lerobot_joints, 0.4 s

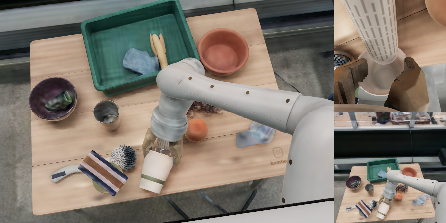R joints -17 57 64 83 -19 77 -110, 408 -10 45, -44 31 -85, -44 -89 -10, 92. Camera 154 18 1082, 36 -5 -93, -14 -99 0
{"j1.pos": -16.8, "j2.pos": 57.5, "j3.pos": 63.9, "j4.pos": 83.0, "j5.pos": -18.9, "j6.pos": 77.0, "j7.pos": -110.2, "grip.pos": 57}

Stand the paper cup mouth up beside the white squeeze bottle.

{"j1.pos": -17.3, "j2.pos": 57.1, "j3.pos": 64.6, "j4.pos": 84.6, "j5.pos": -19.0, "j6.pos": 76.0, "j7.pos": -109.4, "grip.pos": 56}
